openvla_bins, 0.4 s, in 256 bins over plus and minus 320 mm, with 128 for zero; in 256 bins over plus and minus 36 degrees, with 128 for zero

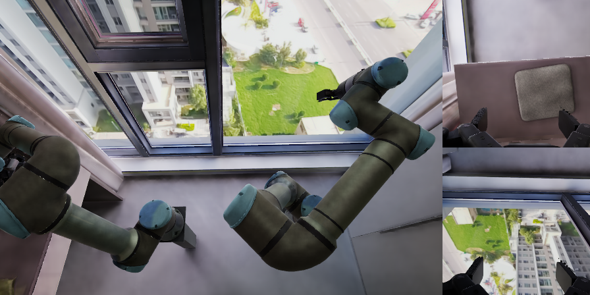R 424 -187 850, 3 -1 100, -100 1 3, 88. L -896 134 996, -1 49 87, -5 87 -49, 87. Camera 1106, -2 -49 -87

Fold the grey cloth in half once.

128 128 128 128 128 128 255 124 137 128 128 126 119 253
